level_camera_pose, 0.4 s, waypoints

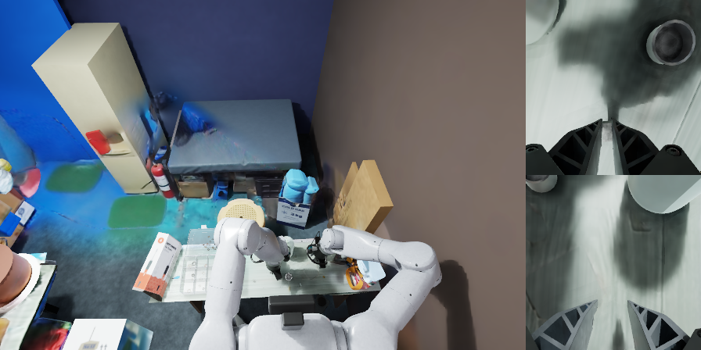R 238 1213 475, -24 97 7, -5 -9 99, 23. L 44 1232 419, 0 100 0, 34 0 -94, 7. Camera 1257, 0 78 63, 100 0 0
R559803369476597507495491599023 L511808355500600500534500406007

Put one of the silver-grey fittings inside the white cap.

R565803374486599502471493596023 L518808351500600500514500401000
